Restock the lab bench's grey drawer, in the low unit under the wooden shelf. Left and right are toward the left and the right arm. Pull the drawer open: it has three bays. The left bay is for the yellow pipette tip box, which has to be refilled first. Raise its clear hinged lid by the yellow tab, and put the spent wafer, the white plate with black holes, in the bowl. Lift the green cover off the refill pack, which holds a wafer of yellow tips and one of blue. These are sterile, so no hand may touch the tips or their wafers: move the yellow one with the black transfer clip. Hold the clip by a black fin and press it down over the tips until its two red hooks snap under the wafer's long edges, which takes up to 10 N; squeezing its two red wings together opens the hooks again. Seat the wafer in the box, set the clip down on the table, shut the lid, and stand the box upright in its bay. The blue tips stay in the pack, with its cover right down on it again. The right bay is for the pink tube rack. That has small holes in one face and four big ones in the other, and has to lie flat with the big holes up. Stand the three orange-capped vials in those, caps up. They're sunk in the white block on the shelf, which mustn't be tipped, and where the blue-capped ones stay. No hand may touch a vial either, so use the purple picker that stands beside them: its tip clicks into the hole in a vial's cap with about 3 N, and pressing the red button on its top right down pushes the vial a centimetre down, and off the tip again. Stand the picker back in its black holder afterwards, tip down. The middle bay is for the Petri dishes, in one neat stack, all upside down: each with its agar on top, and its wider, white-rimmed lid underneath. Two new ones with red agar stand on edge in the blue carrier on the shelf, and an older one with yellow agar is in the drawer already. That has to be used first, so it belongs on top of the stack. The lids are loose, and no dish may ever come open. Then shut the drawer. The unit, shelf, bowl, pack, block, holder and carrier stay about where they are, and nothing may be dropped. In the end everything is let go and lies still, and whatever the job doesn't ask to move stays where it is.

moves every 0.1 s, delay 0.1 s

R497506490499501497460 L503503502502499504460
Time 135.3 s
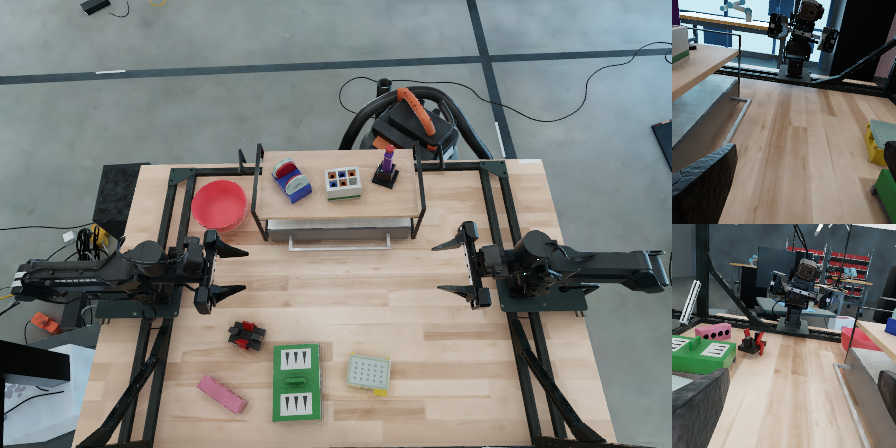C565 R551711320400500493494488599080 L447715322599512504505484401080

R494511480499502494460 L506505504504498507460
R492515474499504492460 L508506505505497510464
R491516472498504492460 L509507506506497511484
R492516469498503492463 L509507506505497511494
R492516471498504492478 L509507506505497511500
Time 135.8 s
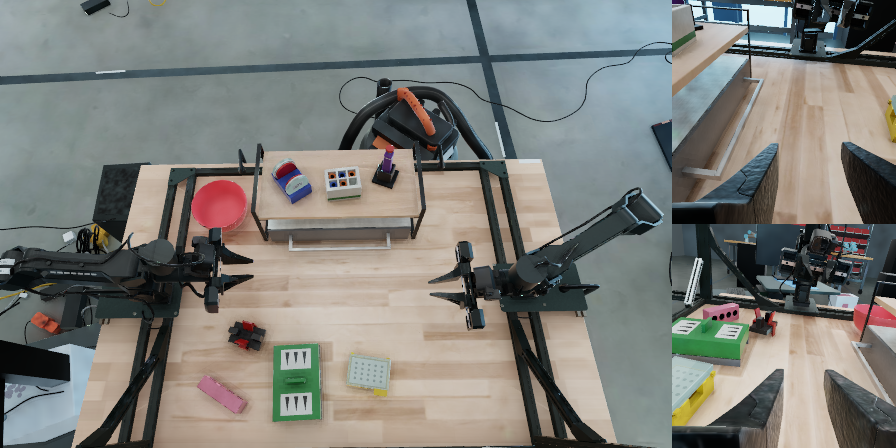C565 R548717308401511497496490599012 L450718324596526509511492401034

R491517470498504491500 L509508505506498511500
R491518470498504491500 L509508506506497511500
R491517469498504491500 L508509506506497512500
R491517468498503491500 L509508507506497511500
R492517468498503491500 L509508507506497511500
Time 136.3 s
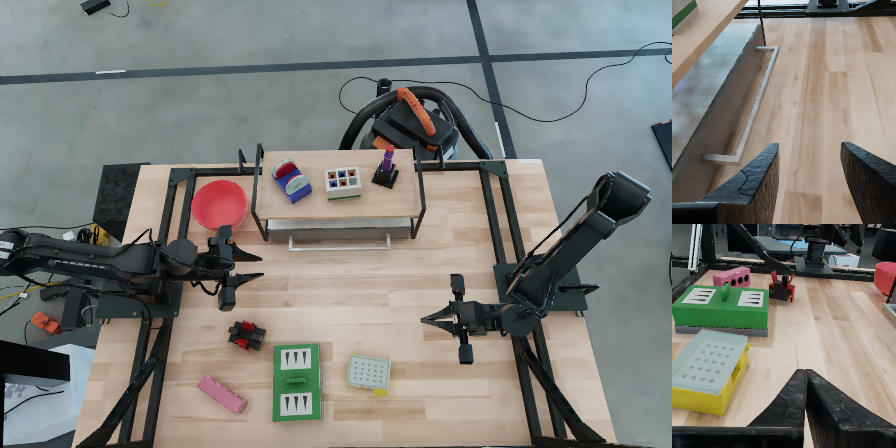C565 R544727293404527502501493600000 L455723326588544516516505401033

R492517468498503491500 L509508506506497512500
R491517468498504491500 L509507506506497512500
R491517469498503491500 L508508506506497511500
R492517469498503491500 L508508506506497511500
R492517468498503491500 L508508506506497512500
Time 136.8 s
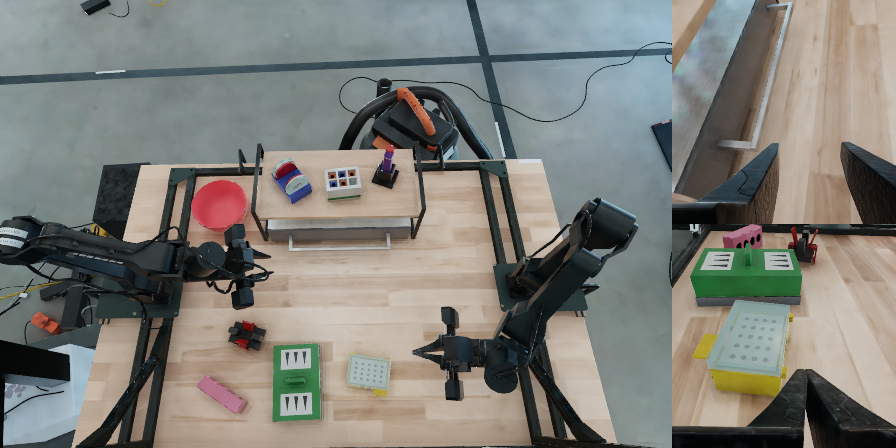C565 R539736276410544508506496600000 L459728330575561527518520404033

R491517469498504491500 L508508506506497512500
R491517468497503491500 L509509507506497512500
R492517468498503491500 L509509506506497512500
R493516470498503492500 L509507506506497511500
R494514474499502493500 L509509507507496513500
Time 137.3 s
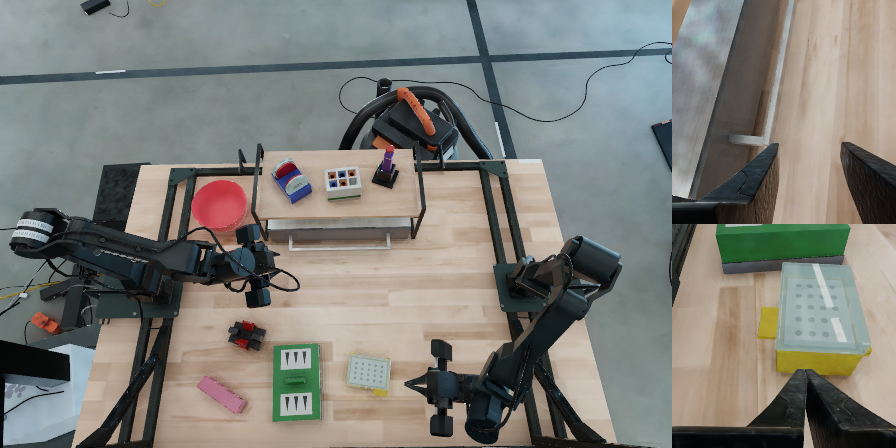C565 R535744261418556511512498599000 L463732333561571536517533407033

R494513477499502493500 L511511508508496516500
R496507486499501496500 L512511509509496517500
R499503495 L512511509509496517500
L512512509508495517500
L511510509508496516500
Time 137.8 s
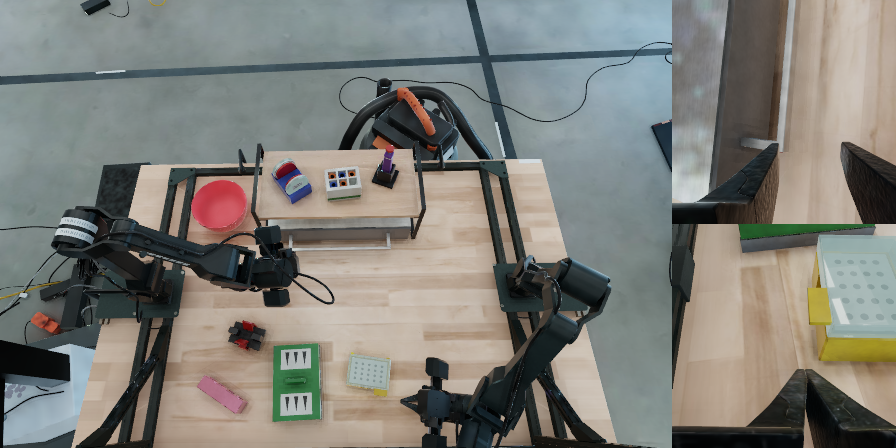C565 R533748254422562512515499599000 L469739337534579551510552415033

L507506506505497510500
L506505504504498508500
L507505504504498508500
L506504504504498508500
L504503503503498506500
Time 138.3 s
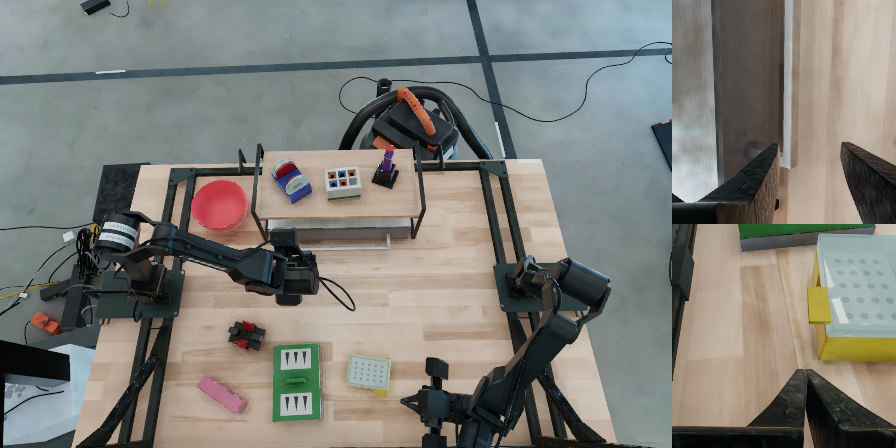C565 R533748254423562512514499599000 L472742340520579558504559419033

L504503503503499504500
L504503502502499504500
L504502502502499504500
L503502502502499504500
L502503503502499504500
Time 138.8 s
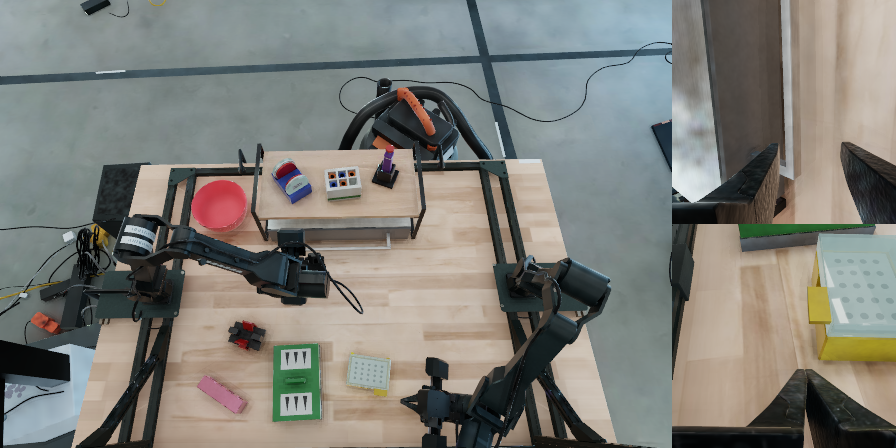C565 R533748254423562512514499599000 L473743341512577562500563422033

L502501502
L501500500
L501500499
hold
hold
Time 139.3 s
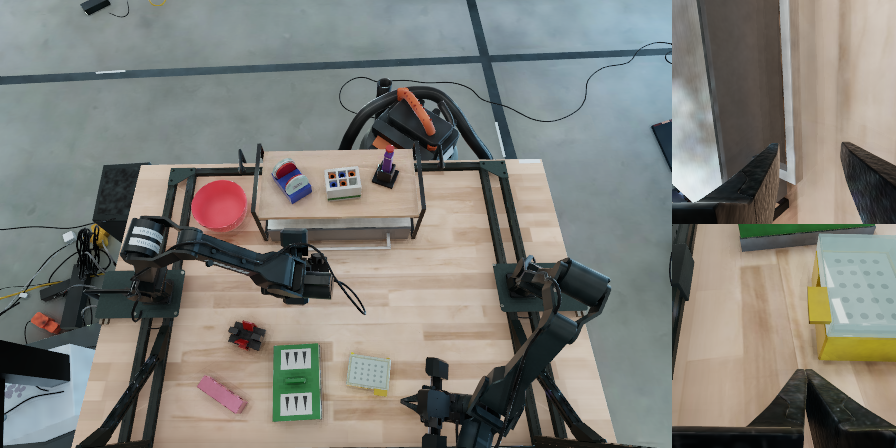C565 R533748254423562512514499599000 L474744341510577563499564423033

hold
R492508502 L501505507
R483515504499500501500 L503508513500499499500
R478516505 L502511517
R479513505 L503512517499499499500
R482504504 L502512513
R485498503 L502510510
